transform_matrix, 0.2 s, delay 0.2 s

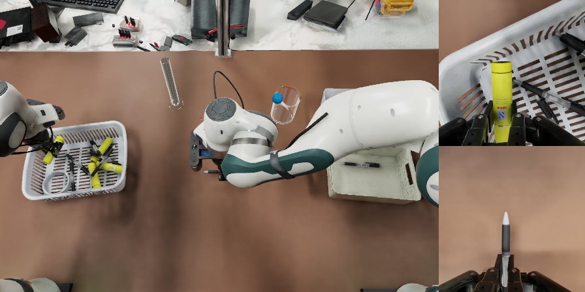R 400 6 46, 1 -2 -100, 100 2 1, 9. L 458 593 59, 3 11 -99, -21 -97 -12, 24. Camera 8 -1 937, 48 2 -88, 2 -100 -2
right matrix: -0.016 1.000 0.006 0.400 1.000 0.016 -0.016 0.006 -0.016 0.005 -1.000 0.046; gripper: 0.009
left matrix: 0.977 -0.213 0.029 0.458 -0.215 -0.970 0.113 0.593 0.004 -0.116 -0.993 0.059; gripper: 0.024

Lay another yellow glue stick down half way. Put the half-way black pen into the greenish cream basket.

right matrix: -0.017 1.000 0.000 0.398 1.000 0.017 -0.016 0.005 -0.016 -0.001 -1.000 0.100; gripper: 0.000
left matrix: 0.977 -0.212 0.025 0.446 -0.213 -0.970 0.118 0.584 -0.001 -0.121 -0.993 0.128; gripper: 0.000
